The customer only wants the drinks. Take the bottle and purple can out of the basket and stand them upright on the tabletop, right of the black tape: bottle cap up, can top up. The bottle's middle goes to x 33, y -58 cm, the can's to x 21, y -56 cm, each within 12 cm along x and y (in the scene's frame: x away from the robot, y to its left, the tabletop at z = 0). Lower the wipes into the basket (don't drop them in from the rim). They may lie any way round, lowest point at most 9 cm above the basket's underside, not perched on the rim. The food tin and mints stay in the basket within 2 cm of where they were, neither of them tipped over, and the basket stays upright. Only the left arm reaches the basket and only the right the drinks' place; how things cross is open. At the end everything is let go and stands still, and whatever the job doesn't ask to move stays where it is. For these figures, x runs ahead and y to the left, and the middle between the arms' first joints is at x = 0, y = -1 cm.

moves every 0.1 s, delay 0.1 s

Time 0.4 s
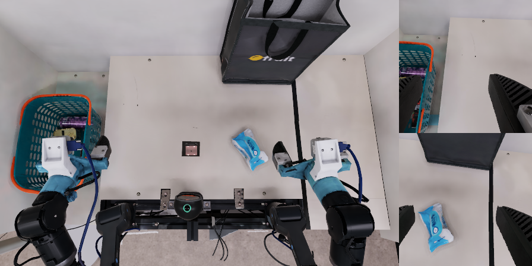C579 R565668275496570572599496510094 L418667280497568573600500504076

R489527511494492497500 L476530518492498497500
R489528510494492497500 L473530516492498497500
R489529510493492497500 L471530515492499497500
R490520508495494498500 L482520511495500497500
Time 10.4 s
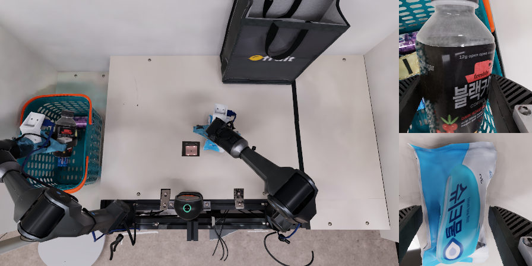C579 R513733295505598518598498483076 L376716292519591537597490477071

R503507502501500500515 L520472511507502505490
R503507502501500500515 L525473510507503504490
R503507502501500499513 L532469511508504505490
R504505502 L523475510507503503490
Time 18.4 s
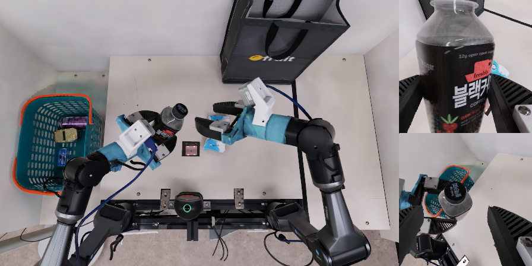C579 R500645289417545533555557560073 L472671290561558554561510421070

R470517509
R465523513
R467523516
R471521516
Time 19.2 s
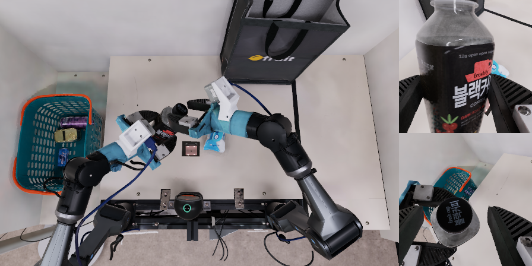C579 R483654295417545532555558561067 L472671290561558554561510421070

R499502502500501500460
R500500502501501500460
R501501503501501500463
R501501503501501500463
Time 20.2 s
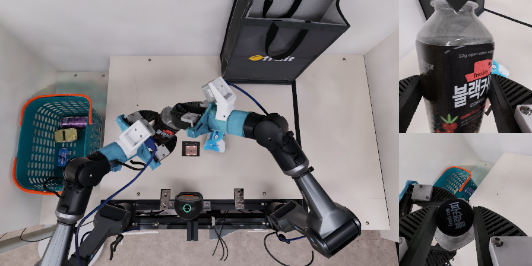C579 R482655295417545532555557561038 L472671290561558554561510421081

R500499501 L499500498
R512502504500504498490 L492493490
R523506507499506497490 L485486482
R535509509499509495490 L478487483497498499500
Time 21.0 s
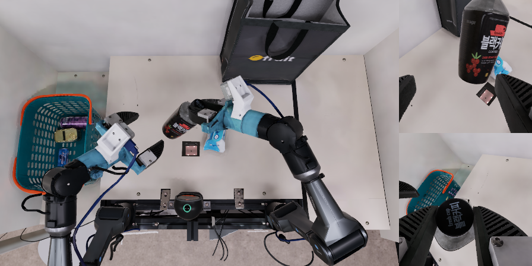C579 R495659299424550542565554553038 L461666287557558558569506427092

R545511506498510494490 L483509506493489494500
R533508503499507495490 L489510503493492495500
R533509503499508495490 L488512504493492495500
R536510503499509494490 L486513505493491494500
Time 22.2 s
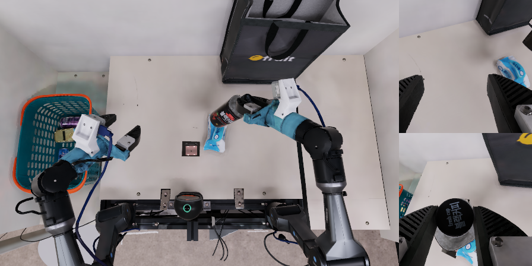C579 R530668307448561559585544529038 L443672293543559568589487456073

R542512501498510493490 L479517510492488492500
R533509500499508494490 L485515508493491493500
R533509500499508495490 L485515508493491493500
R537510500499509494490 L482517508493490493500
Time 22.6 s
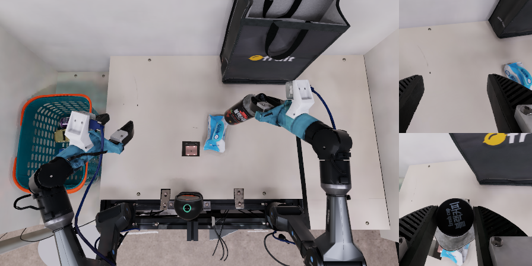C579 R541671308457565563590540519038 L437675296538561570593479468073

R543511501499511493490 L478519509493488492500
R533508500499508495490 L484515507494491494500
R533508500499508495490 L484516507494491493500
R537508500499509494490 L482517508494490492500
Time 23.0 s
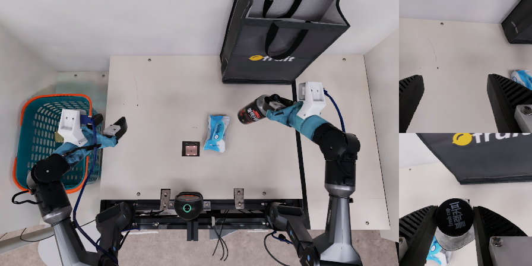C579 R552675309467567566593536510038 L430679298533563571594473481073

R543510500499511493490 L477520509493489492500
R534507500499508495490 L483517507494492493500
R535506500500509495490 L483517506494491493500
R538507500500509494490 L481519506494490492500
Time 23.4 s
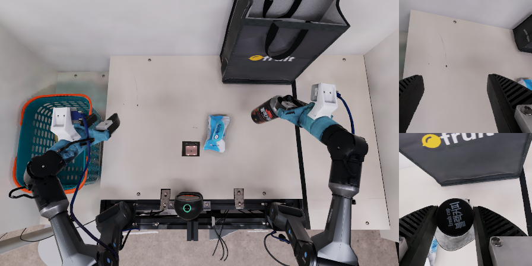C579 R563678309477570568595531500038 L423682301528564571594467493073

R544510501499511493490 L477521507493488491500
R534508501499508494490 L483518505494491493500
R535508501499509495490 L482518505494491493500
R539510500499510495490 L480520506494490493500
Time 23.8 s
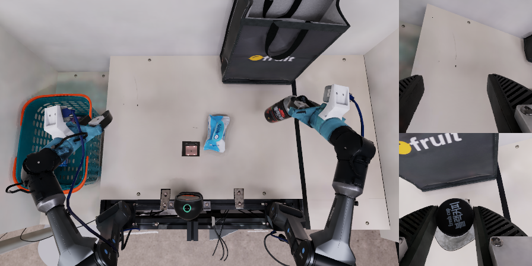C579 R575680310487571569596526491038 L416686303523566571592461506073

R546512499499511494490 L476523507493488492500
R535510499499508495490 L482519505494491493500
R535510499499508495490 L481520504494491493500
R538510499499509495490 L479522504494490493500
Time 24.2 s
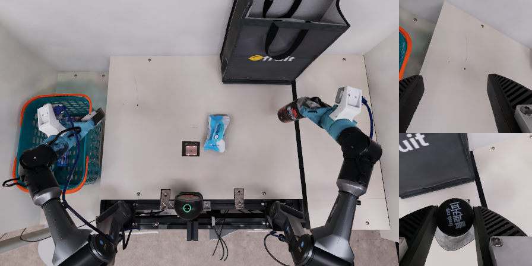C579 R586683310498572570596521481038 L409691305519568570588456519073

R545511499498511494490 L474524505494488492500
R535509498498508495490 L481520504495491494500
R535508498499508495490 L481521504495491493500
R539508497499509495490 L479522505494490493500
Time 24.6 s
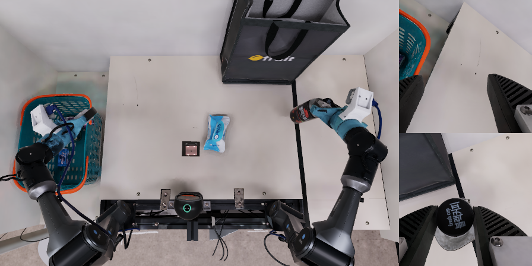C579 R597686310507573568595517472038 L401696306515571569582452532073

R546510497499511494490 L474525505494489492500
R535508497499508495490 L480519505495491494500
R535509496499508495490 L479519504496491494500
R538509495499508495490 L477521505495490494500
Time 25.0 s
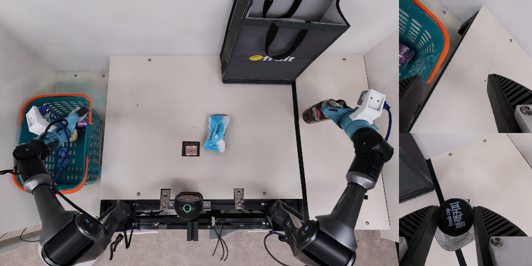C579 R609689309517572567592512463038 L394703307512574566574449544073

R545510495499510494490 L473526505494488493500
R535508496499508495490 L480520505496491495500
R535507495499508495490 L479522504496491495500
R538508495499508495490 L477524504495490495500
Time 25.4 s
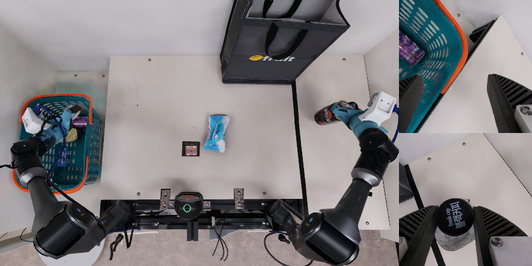C579 R620692308526572564589508455038 L387709309508576564565447555073

R545509494499510495490 L473529504494488493500
R535505496500507495490 L480522503495491494500
R533502496500507495490 L480525502495491495500
R534500496500507494490 L477529503495490495500
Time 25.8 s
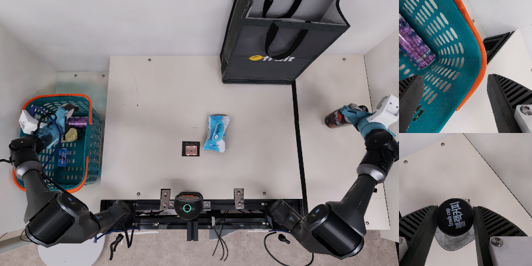C579 R631696307533572561585504448038 L379716310505579561554446565073

R537502496500508494490 L473534503494488494500
R528500497501506496490 L472536503494487493500
R517497499501504497490 L472536502494487493500
R508494500501502498490 L475534502494489494500
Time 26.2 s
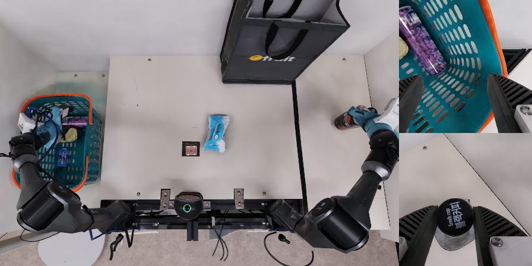C579 R640699305540571558582500443038 L371726311502582557541447574073

R505493501 L481527501495492496500
R504494501 L485523500496493496500
R504494501 L488520500497494497500
R504495500 L490519500497495497500
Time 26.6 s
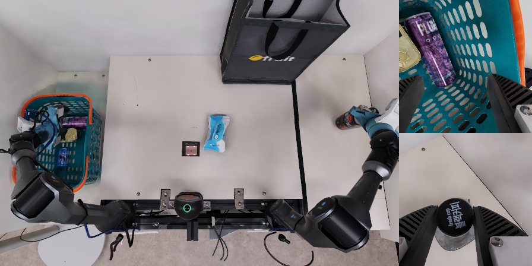C579 R641698306540571558582500443038 L364734312499584554529449581073

R504495500 L491517499497496497500
R504495500 L493514499497497498500
R504495500 L494512499497498498500
R504495500 L495512499498499498500
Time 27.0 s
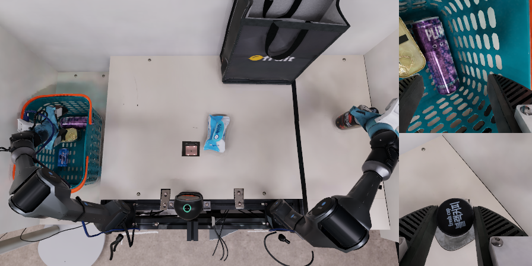C579 R641698306540571558582500443038 L361738312498585552523450583073

R504496500 L496512499498499498500
R503496500 L496512499498499498500
R502498500 L497510500
L499508499
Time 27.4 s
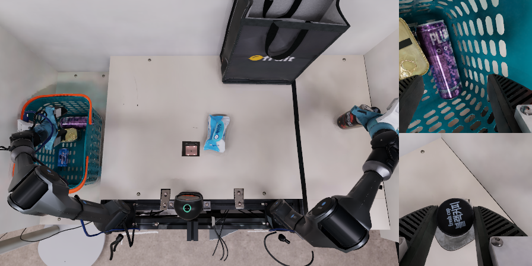C579 R641697306541570558582500442038 L359740312498586551520450584073

L500506499
L501505499
L502504499
L502504499
L502504499
L502504499
L502504499
L502504498
L501504499
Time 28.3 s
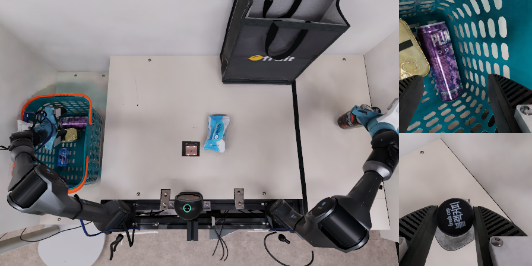C579 R642697306542570558581500442038 L358741313498586551520450585073

L501503499
L501502499
L502502499
L502502499
L502502499
L502502499
L502502499
L502502499
L501502499
L501501499
hold
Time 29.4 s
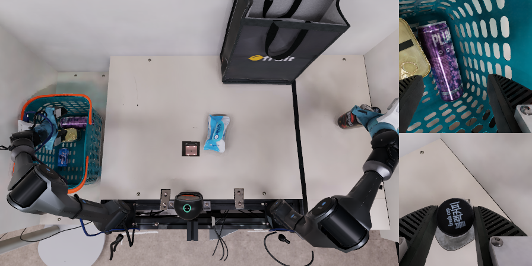C579 R642697306542570558581500442038 L358742312499586550520451585073

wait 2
R500504500 L509510502498498497500
R500509500 L516519504497495495500
R499512500 L521530505495492492500
R498515499 L524538505494490490500
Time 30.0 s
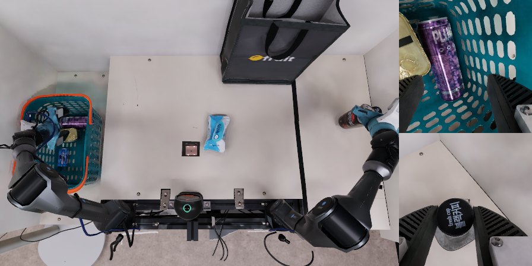C579 R642697306543569558581499441038 L360745313500587549517452586073

R497515499 L516541504494489490500
R497514500 L508542503494489491500
R497513500 L502537507496491494500
R497512500 L499531512499493498500
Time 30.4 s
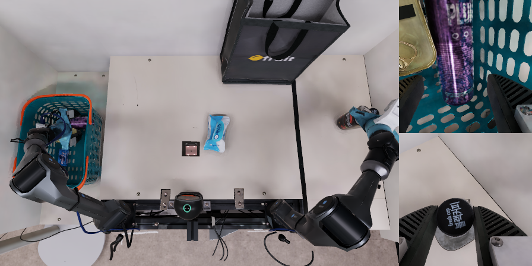C579 R643701306543569558581499441038 L366759313505591542504458591073

R496509500 L499524515501496500500
R496507500 L499520516
R496505500500500501535 L499515514
R496505500500499501535 L499512512
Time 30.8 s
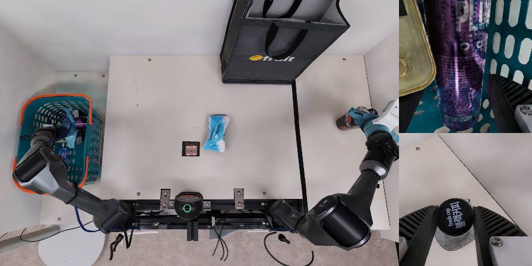C579 R643702306543569558581499441040 L366768316505591541500459591073

R496505500500499502530 L499506508
R495505499499499502510 L498503506
R492500494499500502523 L496502504501499502460
R489495489499500502523 L496501503501499502460
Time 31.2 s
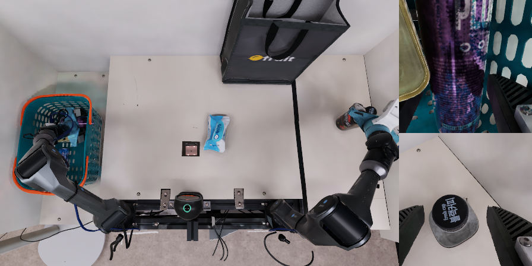C579 R643702306543569559581499442076 L367769318506591541499459591066

R483487482499500502513 L496501502500499502460
R480482477 L496502500500500502460
R474479475499498502500 L494495502500499502460
R470478474498497502500 L493488504500499502460
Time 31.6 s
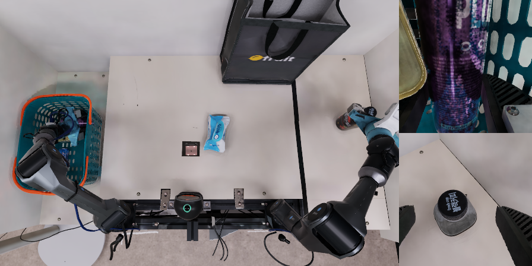C579 R639696302543568559581499441093 L367769319506591542499458591057

R475486480498497502500 L494487504
R470489485498494502500 L494475505
R464490488499492502500 L494462506
R467493491499492502500 L494460508502499502490
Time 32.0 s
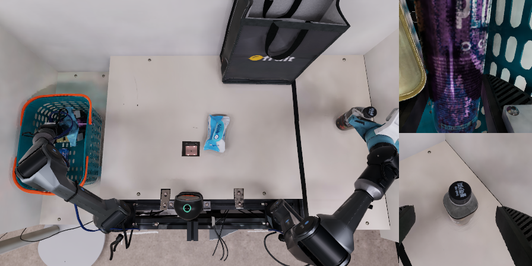C579 R633688296542568560583499444093 L366768318505592539499461592057

R464494495500491502500 L494452507505502503490
R462496499500489502500 L494447505506504505490
R459496500500488502500 L495444503507506506490
R457496501500487501500 L495442500508508508490
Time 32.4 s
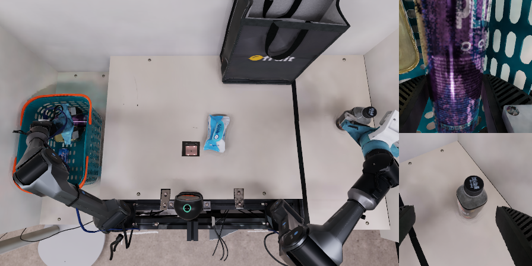C579 R624684294538567564587499450093 L366757318506591540502459591057

R457495501500487501500 L496443496509510509490
R457496500500487502500 L498444494510512509490
R467499500499490502500 L498457497508509507490
R465499499499489502500 L501456499509509507490
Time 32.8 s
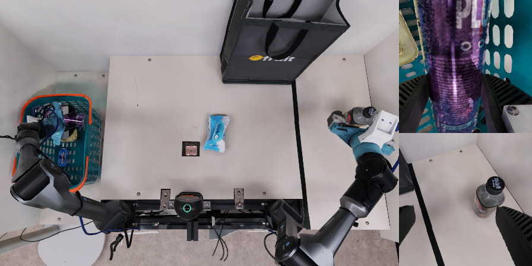C579 R614681294531565569592499460093 L365743316505589546516454587057

R461497499500487502500 L502452500510510508490
R458496499500486502500 L505448500510511508490
R454495499501485502500 L506444501512512509490
R452494498501484501500 L508443501512513510490
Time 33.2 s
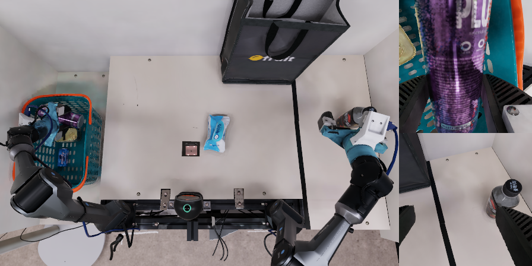C579 R605678294523564573596499471093 L366732314505586551529450581057

R457496497501486501500 L508449502511512509490
R455496496501485501500 L513451502512513509490
R453495495501483502500 L518450503513514509490
R459497496500485502500 L516457504511512508490
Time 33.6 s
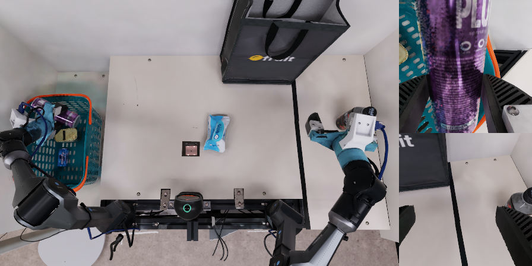C579 R593674294514562577599499484093 L369720313506581558546446571057

R457496495500485502500 L521457505512513508490
R455493495501484501500 L527458505512514508490
R461493495502486501500 L525463505511512507490
R461492493502485501500 L530463506512513507490
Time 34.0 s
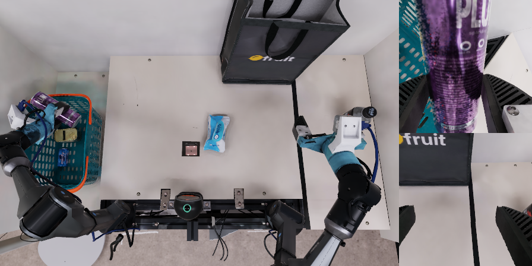C579 R582672293502561579600499498093 L375710312509577563560445558057

R458491493502484501500 L534462506513515508490
R462492493502485501500 L530466506511513507490
R461491492502485501500 L534466506512514507490
R460491491502484501500 L537466506512515507490
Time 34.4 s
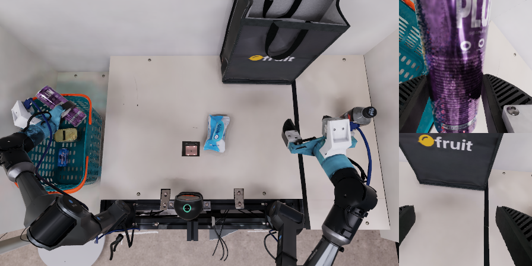C579 R572669292492559580599499511093 L384704313514573567572446544057

R464492492502485501500 L533469505512513506490
R463492491502485501500 L536468505512513506490
R461491490503483501500 L540468504513514506490
R466492490502485501500 L536471504512513505490
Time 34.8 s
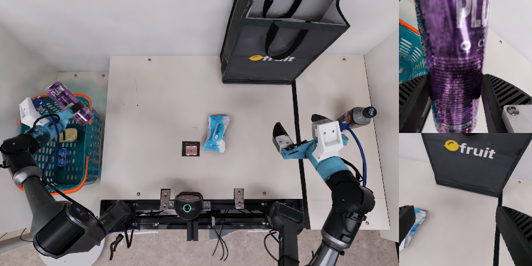C579 R563666290481557580597499524093 L393698313519569570581449528057

R465491489502484501500 L538471504512514505490
R462491488502483502500 L541470503513515506490
R466492489502485501500 L536473503512513505490
R465492488502485501500 L538472502513514505490
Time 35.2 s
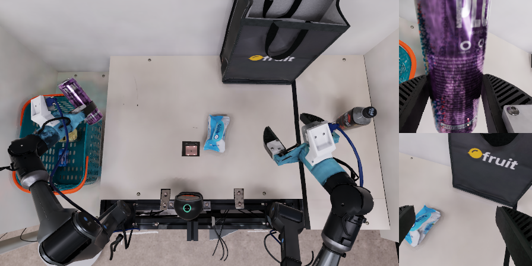C579 R554663288469554578593498538093 L404694313527564572588453510057

R464491487503484501500 L541472501513515505490
R469492488502486501500 L536474501512513504490
R468491487502485502500 L539473500512514505490
R466491486502483502500 L542473499513516505490
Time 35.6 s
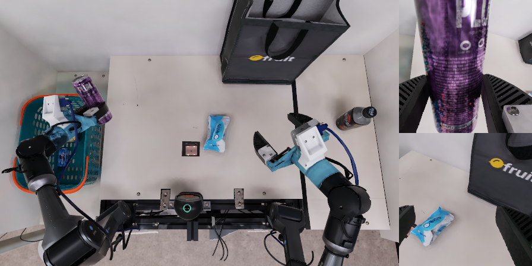C579 R546661286459552575587497549093 L415690312534561572591459492057

R470493487502485501500 L536475499512513504490
R469492487502484501500 L539475498513514504490
R467492487502483501500 L542474497513515504490
R472493488501485501500 L535476498512513503490
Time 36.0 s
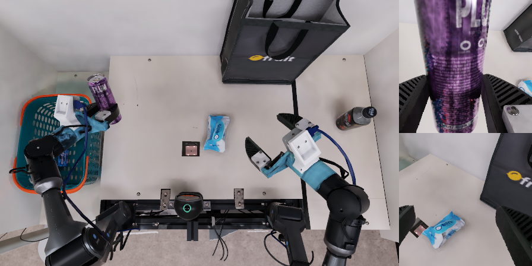C579 R538657283449549571579495561093 L426687311542557570590467474057

R471494488500484502500 L537476497512514503490
R468494488500483502500 L541476496513515503490
R473495489500485502500 L535477496512512502490
R472494489500484501500 L537476495513513502490
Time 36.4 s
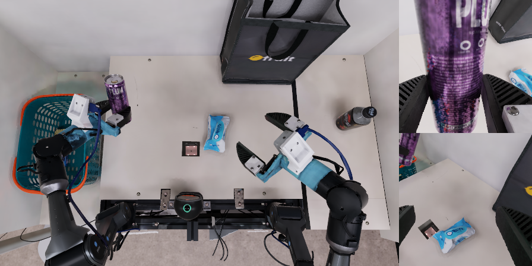C579 R530654281439547564570494571093 L436684310550555567586475456057

R470493488500482501500 L540475494514515503490
R474495489500485501500 L533478495512512501490
R475495488500485501500 L535477494512513502490
R473494488500484502500 L539477492513515502490
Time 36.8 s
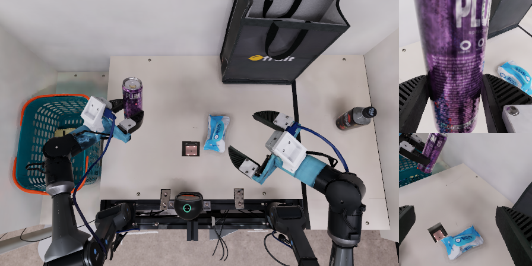C579 R523652280431545556560493580093 L447682307558552563579485440057

R478496489500487501500 L532478494511512501490
R485499491499491501500 L534476493513513501490
R491501492499494501500 L538475492514514502490
R493502493499495501500 L531476494512511500490
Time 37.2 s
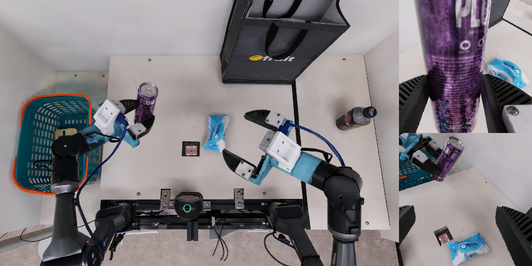C579 R519650279426544550553493585093 L457681305565551556568494427057

R494502493498496501500 L533475493514512501490
R494503494498496500500 L536473493515514501490
R495503494498496500500 L543472490517518502490
R495503494498496501500 L546472488517519502490
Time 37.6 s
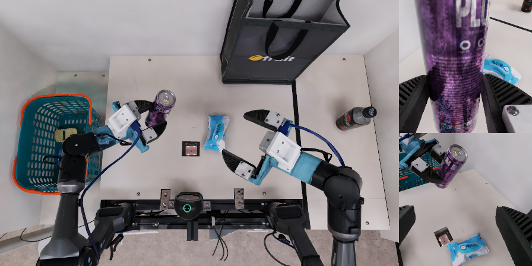C579 R519650278425544550552492585093 L467679301571550549554506416057

R495503494498497501500 L546475488517519502490
R495503494498497500500 L545477488516518501490
R495503494498497500500 L531479494512512499490
R495503495498497500500 L527480495510510499490
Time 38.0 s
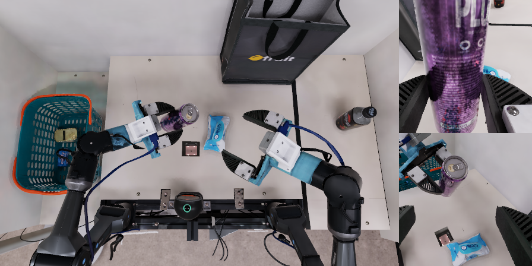C579 R518650278425544549552492585093 L481677296579548538531522408057

R496503495498497500500 L526480495509509498490
R496503495498497500500 L527480494509509498490
R496503495498497501500 L522481495508507498490
R496503495498497500500 L518482497507506498490
